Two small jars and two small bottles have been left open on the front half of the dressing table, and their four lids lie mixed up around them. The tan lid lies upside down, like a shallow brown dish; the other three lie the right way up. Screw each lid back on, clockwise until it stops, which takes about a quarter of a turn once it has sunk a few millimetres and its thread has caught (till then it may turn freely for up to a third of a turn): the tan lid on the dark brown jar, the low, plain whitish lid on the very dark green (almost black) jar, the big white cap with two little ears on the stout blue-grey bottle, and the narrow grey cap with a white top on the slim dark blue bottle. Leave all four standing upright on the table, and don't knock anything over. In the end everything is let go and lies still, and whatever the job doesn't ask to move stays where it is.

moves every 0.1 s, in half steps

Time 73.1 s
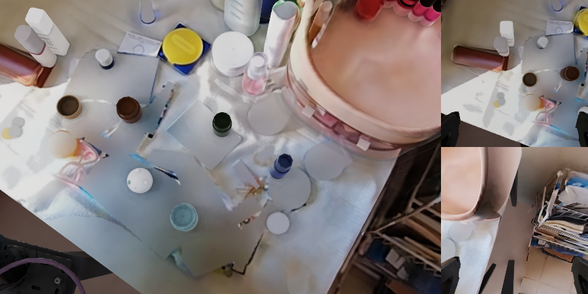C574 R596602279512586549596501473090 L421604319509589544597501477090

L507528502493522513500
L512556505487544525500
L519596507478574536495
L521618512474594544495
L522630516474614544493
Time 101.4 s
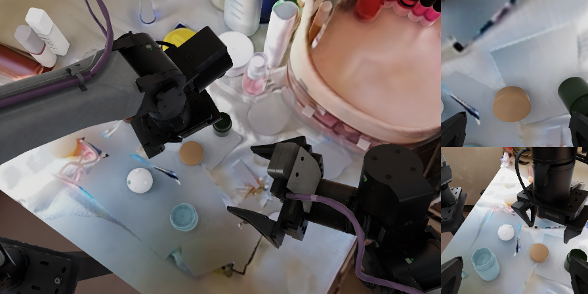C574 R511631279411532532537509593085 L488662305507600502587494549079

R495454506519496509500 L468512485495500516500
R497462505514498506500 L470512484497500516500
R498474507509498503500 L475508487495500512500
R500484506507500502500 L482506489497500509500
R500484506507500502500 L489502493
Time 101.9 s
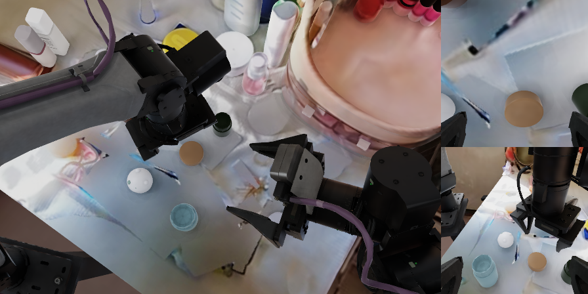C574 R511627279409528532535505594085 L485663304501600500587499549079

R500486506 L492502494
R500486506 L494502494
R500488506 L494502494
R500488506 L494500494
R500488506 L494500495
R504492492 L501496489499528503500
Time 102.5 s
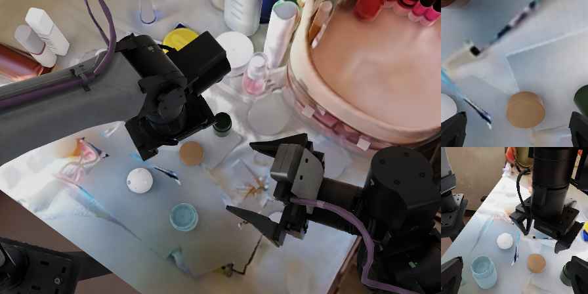C574 R511627279409527532535504594085 L485663304501600500587499549079

R508494479 L507490483499556503500
R511498469 L514484479499590503500
R514508464 L522480476501614502500
R509514476 L527476479500626500500
R507516487493500498500 L528478481502630499500
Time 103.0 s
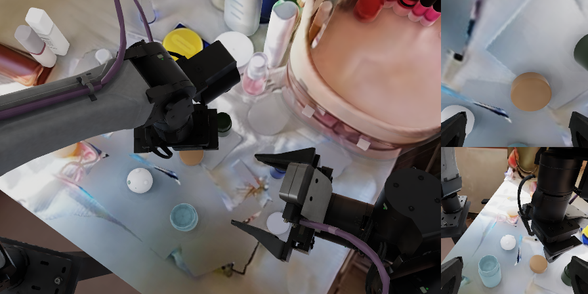C574 R512625274409524533535500594085 L488662300500600500600500497079

R503516495492500496500 L519498488500602500500
R503514497493502498500 L514516491500576500500
R501514497495502497500 L510516497500546500500
R502512499 L508510500501528497500
R502512499 L506502498501516497500
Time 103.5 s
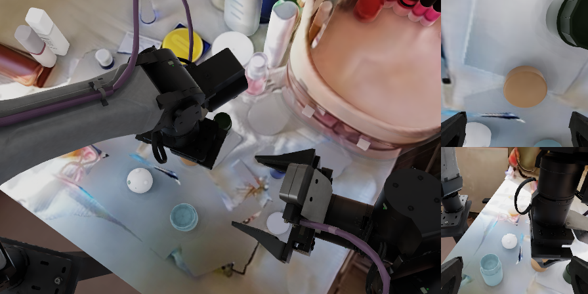C574 R512625274409525533535502594085 L490663299499600499592501462079

R504512499 L506500498501510497500
R504512499 L506500498501508497500
R504512499 L506500498501506497500
R502512499 L506498498501506497500
R502510499 L506498498
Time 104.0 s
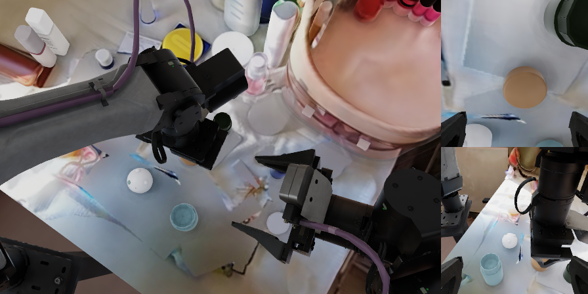C574 R512626274409525533535502594085 L490664299499600499592501460079

R502510499 L503498497
R503508501 L503498497
R503508501 L505498496
R503508501 L506498498
R503508501 L506498498
R503508501 L506498498
R503508501 L506498498
R503506501 L506498498
R503506501 L506498498
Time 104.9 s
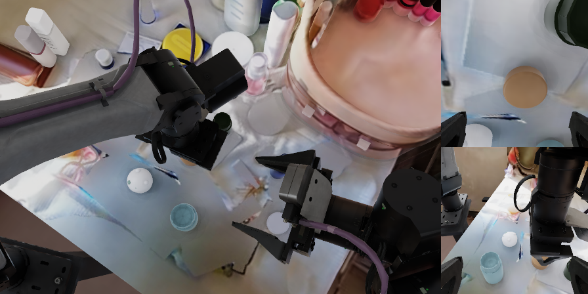C574 R513626274409526533535503594086 L490664299499600499591501459079

R503504501 L504498499
L504498499
hold
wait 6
L503512501
L508526504
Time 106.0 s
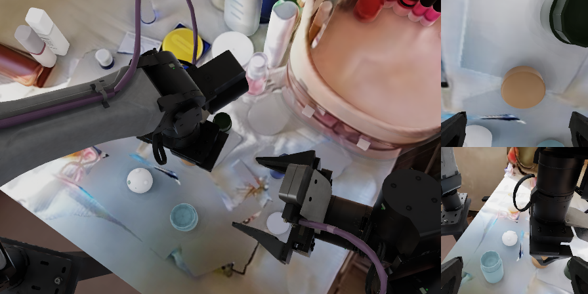C574 R513627274409526533535503594086 L490664299499600500591500458079

L506540505
L506550505
L503550501
L505544503
L505532503
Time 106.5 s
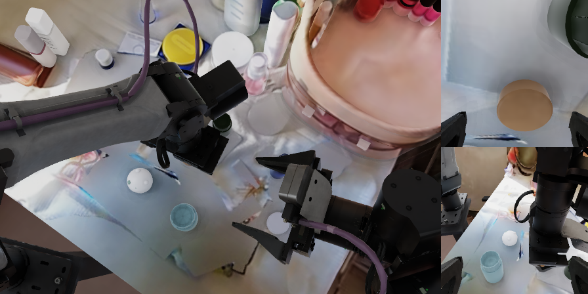C574 R513627274409526533535503594086 L490671299499600499591500458079

L505526503
L503518501500500500460
L503514501499500503460
L500512500499500503460
L498510501499500503460
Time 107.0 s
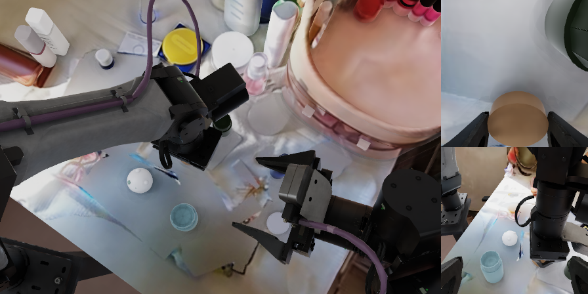C574 R513627274409526533535503594086 L491673299500600500591500458044

L501508502499500503460
L500508500499500503460
L497480503499494503490
L494454506500488500490
L473434521500446500490
L455416537502406499490
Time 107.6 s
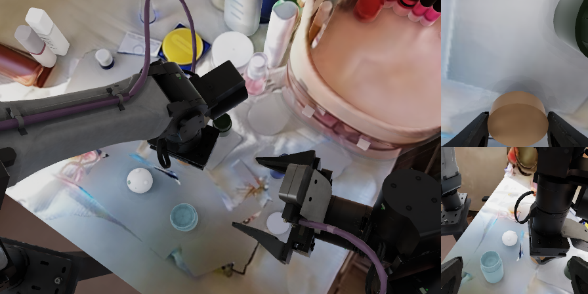C574 R513627274409526533535503594086 L490671299499600499592501461044

L438414551502374499490
L431420555502358499490
L428434550500352500490
L428442546498348501490
L428446546500348500490
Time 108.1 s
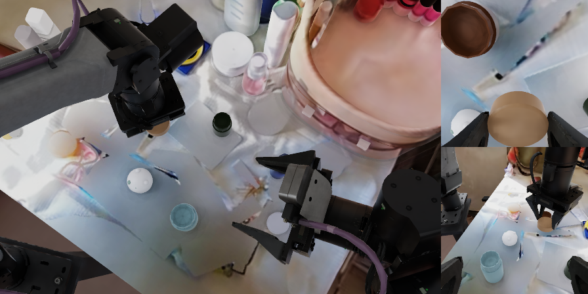C574 R513627274409526533535503594086 L477659309500600499592501540044

L429446548500346500490
L432470544500358500490
L434492544500368500490
L450522528500408500490
L467544517500444500490
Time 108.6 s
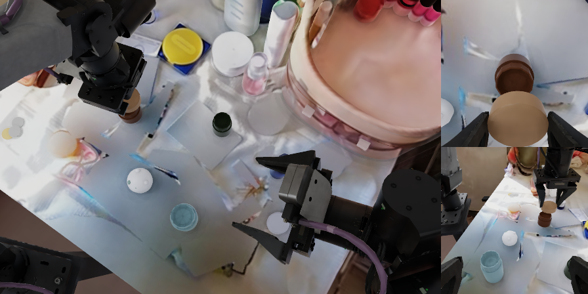C574 R513627274409526533535503594086 L463658318500600499530501595044

L485536505500470500490
L496520508502484499490
L499508509502488499490
L495506504498490501490
L492506500497492503490
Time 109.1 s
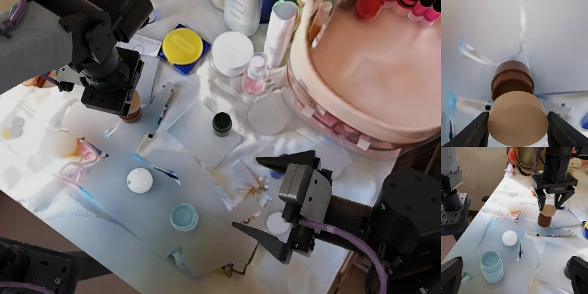C574 R513627274409526533535503594086 L463660319501600501524499597044

L491506499497492503490
L491506499497494503490
L491506499497494503490
L491506499497494503490
L491506499497494503490
L491506499497494503490
L491506499497494503490
L493506498497496503490
L495504497
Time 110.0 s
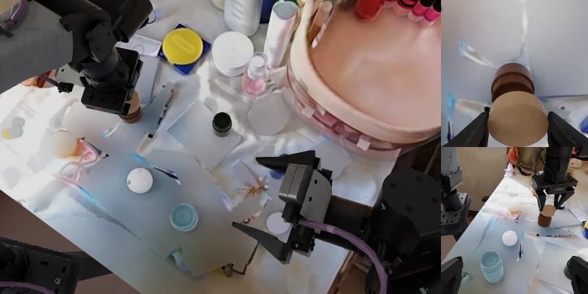C574 R513627274409526533535503594086 L462661319501600500521499598044

L495502497
L495502497
L495502497
L497502497
L495502497
L497502497
L495502497
L495502497
L495502497
L495502497
L497502497
L494502495500498500490
L493500492
L493500492
L499494498
L503494503
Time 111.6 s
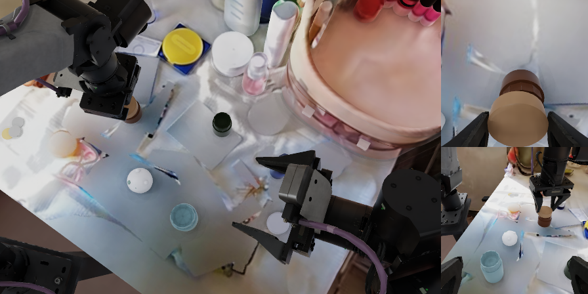C574 R513627274409526533535503594086 L461663317499600498520502598044

L503500503
L503506503
L503508503
L503510503503500497490
L503508503
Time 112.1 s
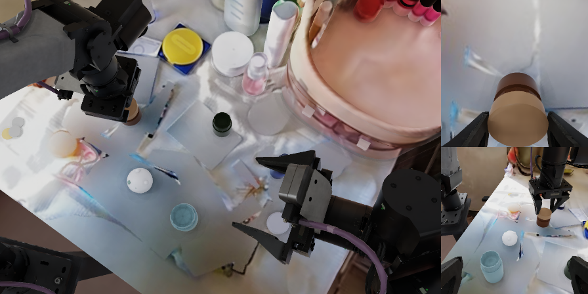C574 R513627274409526533535503594086 L461665317499600499520501598044

L503512503
L504514505
L503518503
L503520503
L503520503
L500500500
hold
L500498500
L501496504
L501494502
L501494502
L501494502502534499490
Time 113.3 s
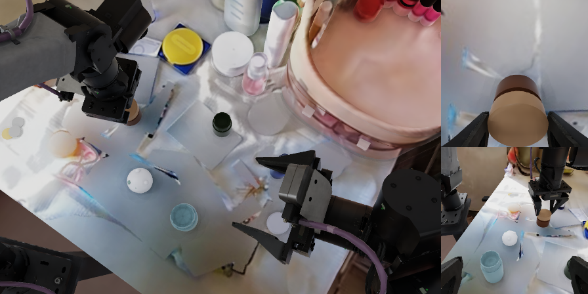C574 R513627274409526533535503594086 L461666317500600499521501598044

L503496501502570499490
L501496502502600499490
L501496502502616499490
L501496502502590499514
L503496501502558499514
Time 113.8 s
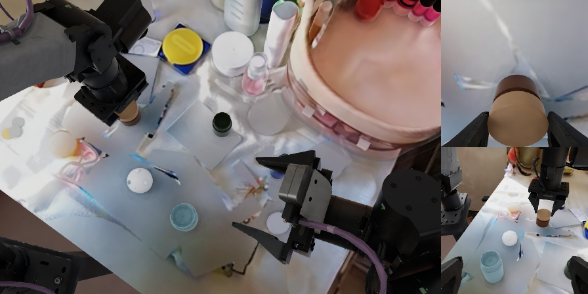C574 R513627274409526533535503594086 L461666318500600500565501576050

L503496501502532499513
L503496501502518499500
L503496501502512499500
L503496501502508499500
L503496501502506499500
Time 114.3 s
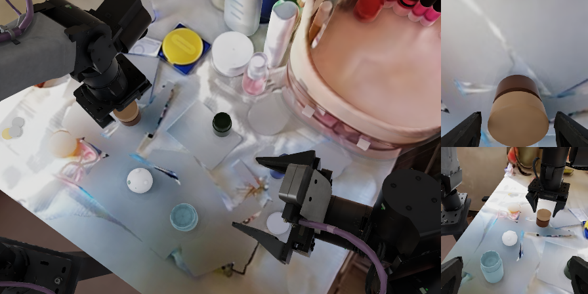C574 R513627274409526533535503594086 L461666318500600500571501571056

L503494501502506499500
L503494501
L503496501
L503496501
L503496501
L503496501
L503494501
L503496501
L503496501
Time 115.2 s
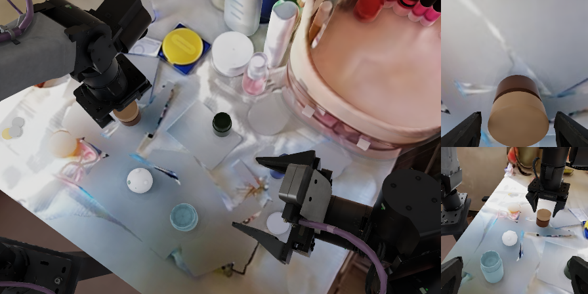C574 R513627274409526533535503594086 L461666318499600500572501569056

L503496501
L503496501
L503496501
L503496501
L503496501
L501496502
L501496502
L501496502
L503496501
L503496501
L501496502
L501496502
L501496502
L503496501
L501496502
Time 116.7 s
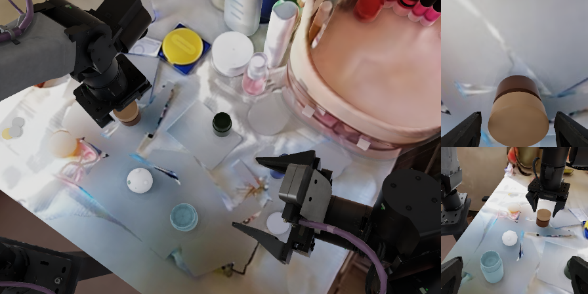C574 R513627274409526533535503594086 L461666318499600500573501569056

L501496502500500500460
L501496502500500500460
L503496501500500500460
L503496501500500500460
L501496502500500500460
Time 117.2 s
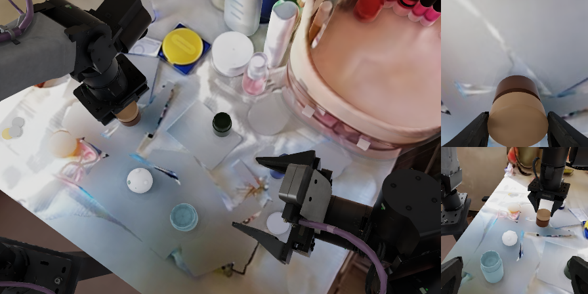C574 R513627274409526533535503593086 L461666318499600500573501569043

L501496502500534500490
L501496502500570500490
L503496501500598500490
L501496502500612500490
L501496502500584500514
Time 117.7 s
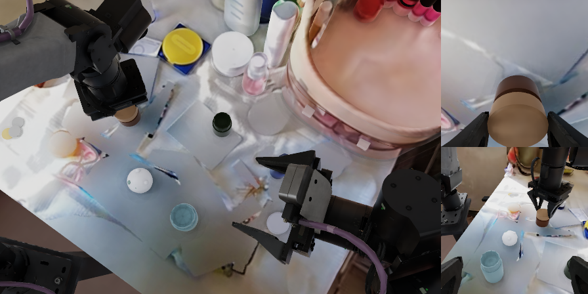C574 R513627274409526533535503593086 L461666318499600500595501532044

L501496502500554500514
L503496501499528498513
L503496501499514498500
L503496501501506497500
L503496501
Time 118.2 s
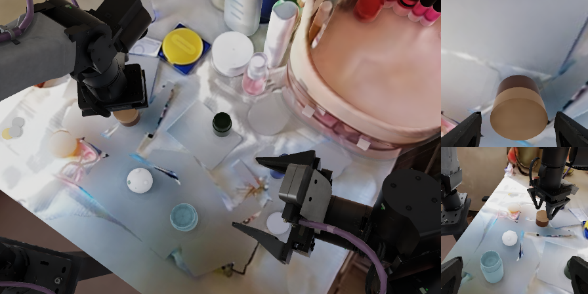C574 R513627274409526533535503593086 L461666318499600500599501515056

L503496501
L503496501
L503496501
L503496501
L503496501
L503496501
L503496501
L503496501
L503496501
hold
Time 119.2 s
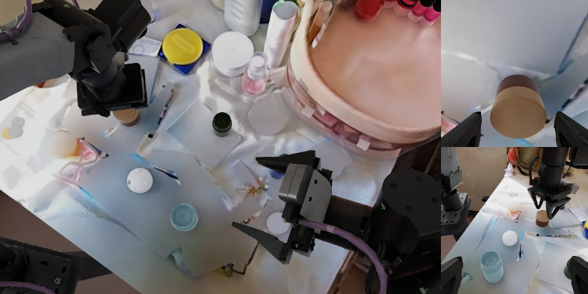C574 R513627274409526533535503593086 L461665318499600500599501515056

hold
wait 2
L505510494500502500500
L509522489
L510520491
L508512498
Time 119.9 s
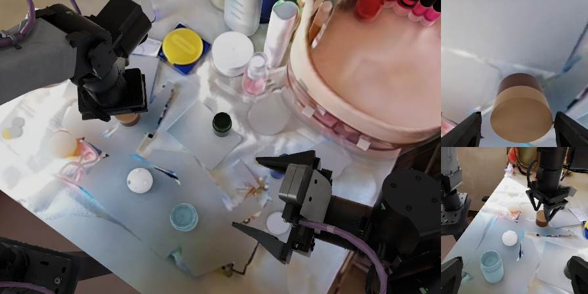C574 R513627274409526533535503593086 L460667317499600500599501514056

L509504501500500500460
L506504500500500500460
L504504501498500501460
L504504501500500500460
L504504501500500500460
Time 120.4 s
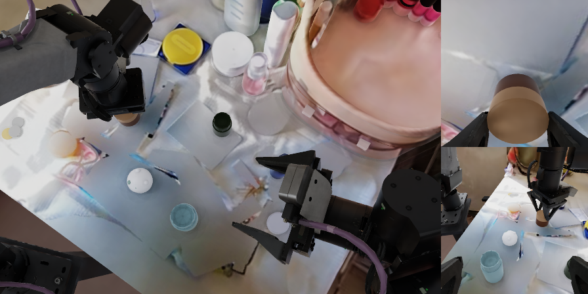C574 R513627274409526533535503593086 L461667317500600501599500514043

L504504501500534500490
L504504499498570501490
L504504499498598501490
L504504499498614501490
L504504499498622501490
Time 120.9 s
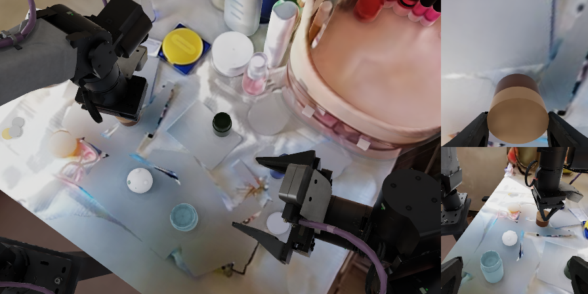C574 R513627274409526533535503593086 L461667317500600501595501470043

L504504499498626501490
L504504499498626501490
L504504501500628500490
L506480498500594500490
L506456498500558500490
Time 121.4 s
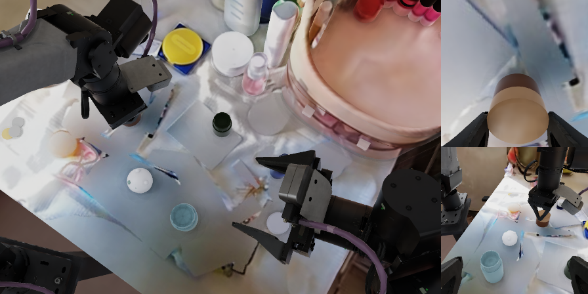C574 R513627274409526533535503593086 L461667317500600501558501419043

L529424478495530485490
L553396462492514469490
L583388436484506449490
L599392414476502436490
L609402401468500431490
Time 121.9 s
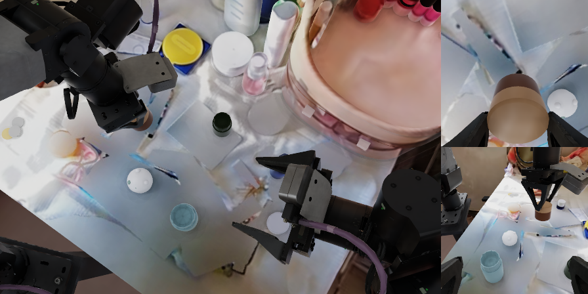C574 R513627274409526533535503593086 L469651310518598497546489412043

L616406396464498427490
R485508519 L614412397463498428490
R471514541 L609416401461496430490
R448522554 L595426424468496439490
R427512561507500502500 L583434443473496448490
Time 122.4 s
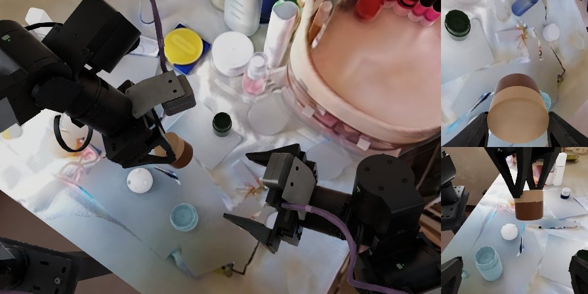C574 R508635277410531530534508594086 L487636291555581480535456417044

R419496557514502506500 L559452469482496462490
R421490556517504507500 L542468487488498475490
R432486549517506507500 L530478495493500483490
R437484545515506508500 L524482497494500487490
R456476535513506508500 L520484498494502489490
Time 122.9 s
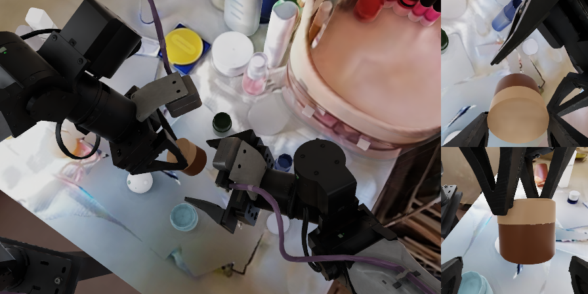C574 R495641284410531530533506594086 L491633288562575478533449420044

R475472527511506509500 L520486498496502489490
R487470519511506507500 L520486498496502489490
R490472516508504506500 L520486498496502489490
R491476511508502506500 L518486496496502489490
R490476509506500505500 L518486496497502490490
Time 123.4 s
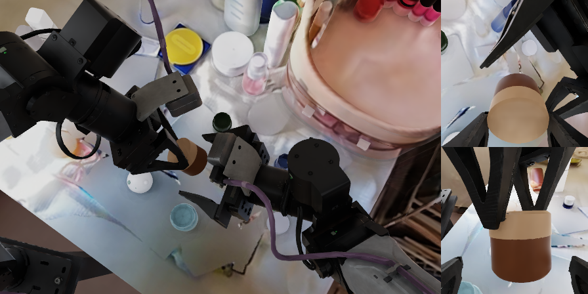C574 R494640285410530532535505594086 L491632288563575478533449421044

R490476509506500505500 L518488496497502490490
R490478509506500505500 L518488496497502490490
R490478507506500505500 L518486496497504490490
R490480507506500505500 L518486496497504490490
R490480507506500505500 L518486496497502490490
R490480507506500505500 L518486496497502490490
R490480507506500505500 L518486496497502490490
R490480507506500505500 L518486496497504490490
R492482507506500505500 L518488496497504490490
R494486506 L518486496497502490490
